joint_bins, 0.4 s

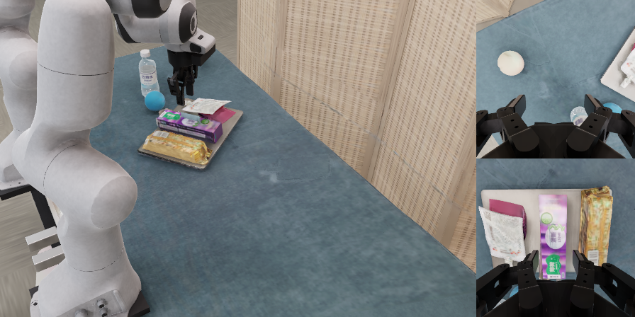R joints 21 17 26 -122 -11 137 62, 393 162 148, 0 0 -100, -80 -60 0, 47. L joints 9 12 12 -119 -4 131 2, 539 456 191, 0 -1 -100, -40 -92 1, 80. Camera -71 -918 890, 39 66 -64, 86 -51 0

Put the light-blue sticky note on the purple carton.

122 86 135 105 154 115 112 255 128 128 128 128 128 128 128 240
